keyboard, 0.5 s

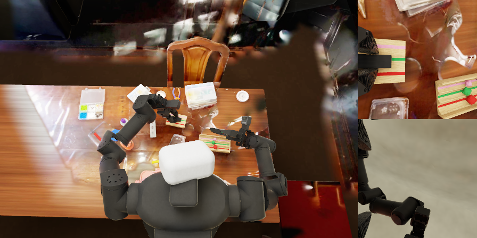R 172 1089 349, -86 -50 12, -43 82 37, 92. L -25 1280 477, 48 87 -12, -24 0 -97, 22. Camera 1345, -1 94 35, 100 1 0

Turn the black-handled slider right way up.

L> f31 x22
